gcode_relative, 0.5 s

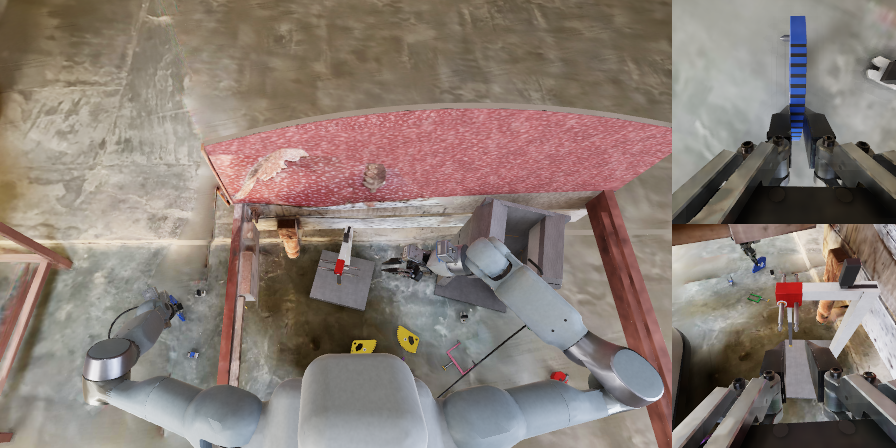R 395 -117 466, 14 75 -65, 98 -18 0, 18. L 365 628 42, 23 13 -97, 49 -87 -1, 10. Camera 53 30 1549, 40 -1 -91, -1 -100 0

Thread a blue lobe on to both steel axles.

T1 G91 G1 X0.0 Y0.0 Z0.0 A0.0 B0.0 C0.0 S19.1
T2 G91 G1 X-1.7 Y-1.4 Z22.4 A0.0 B0.0 C0.0 S0.0
